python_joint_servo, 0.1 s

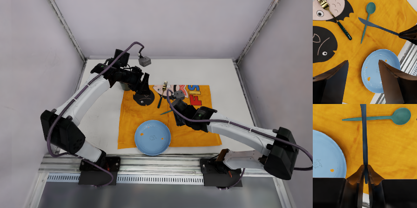R joints 54 75 52 -35 21 26, 217 -90 121, 59 20 -79, 35 -94 3, 7. L joints -23 90 84 -44 34 7, 318 77 231, 26 -71 -65, -73 -58 35, 54. Camera -111 16 850, 49 1 -87, 2 -100 0
right.servo_j([0.946, 1.305, 0.909, -0.609, 0.370, 0.459])
right.gripper.move(0.007)
left.servo_j([-0.395, 1.567, 1.471, -0.772, 0.600, 0.121])
left.gripper.move(0.054)

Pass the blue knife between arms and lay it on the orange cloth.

right.servo_j([0.838, 1.299, 0.921, -0.503, 0.121, 0.127])
right.gripper.move(0.000)
left.servo_j([-0.412, 1.554, 1.427, -0.723, 0.647, 0.213])
